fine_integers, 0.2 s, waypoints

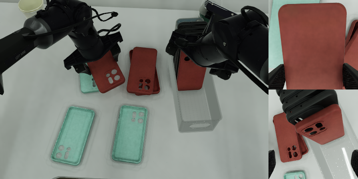R 412 -133 173, 43 14 -89, -26 -93 -27, 99. L 445 93 85, 18 -16 -97, 47 -85 22, 72. Camera 20 -28 691, 50 4 -86, 8 -100 0
41161,-13256,17316,-28267,4662,-6042,9901,44483,9274,8495,28407,7409,1996,7162

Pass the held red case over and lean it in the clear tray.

39707,-11365,18409,-26283,8568,-4504,9980,42644,6491,10839,25701,10999,1544,6148
